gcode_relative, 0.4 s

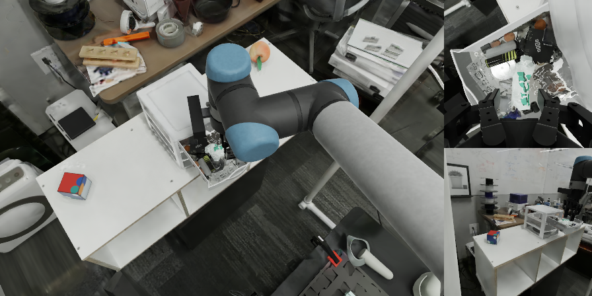R 537 -82 168, -1 0 -100, 87 -49 -1, 52. Camera 270 155 844, 35 -29 -89, -64 -77 0

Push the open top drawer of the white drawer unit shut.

G91 G1 X-0.1 Y0.1 Z5.5 A0.0 B-0.1 C0.0 S59.7
